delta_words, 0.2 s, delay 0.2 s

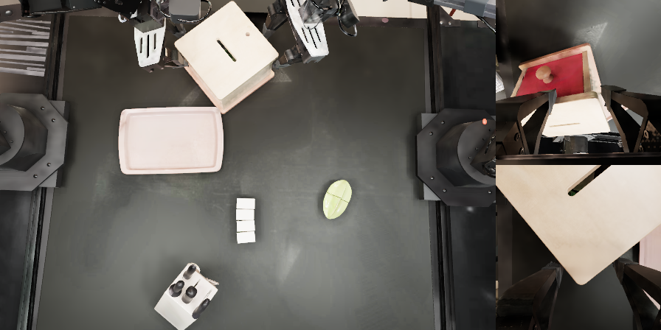R -125 670 322, 46 89 0, 4 -2 -100, 52. L 52 664 322, -44 89 -16, 34 0 -94, 53. Camera 766, 1 99 14, 100 -1 0

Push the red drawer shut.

R right 2 up 7 near 23 tipaway 1 ccw 10 tipright 1 open 1 L left 8 up 1 away 23 ccw 11
